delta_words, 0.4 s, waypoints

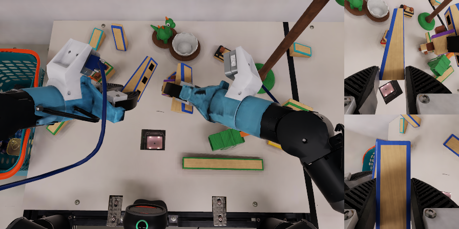R 9 452 179, -70 55 47, 64 77 6, 31. L -99 467 181, 56 72 40, 80 -36 -48, 31. Camera 690, 0 96 28, 100 0 0

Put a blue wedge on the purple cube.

R left 14 up 6 near 2 tipnear 4 cw 6 tipleft 6 close 31 L right 0 close 31
